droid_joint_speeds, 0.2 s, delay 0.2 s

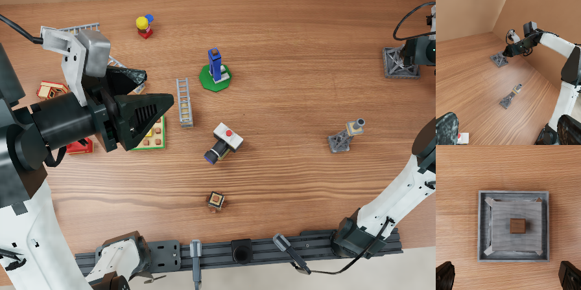R joints -31 121 104 -46 -10 -22, 454 -495 108, 47 -7 -88, -13 -99 1, 76. L joints 13 72 109 -87 69 21, 211 128 477, 44 -85 -29, -73 -53 43, 63. Camera -4 50 883, 31 -1 -95, -7 -100 -1

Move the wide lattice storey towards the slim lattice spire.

[0.02, 0.06, 0.00, 0.05, -0.01, 0.01, 0.20, 0.00, 0.00, 0.00, 0.00, 0.00, 0.00, 0.33]
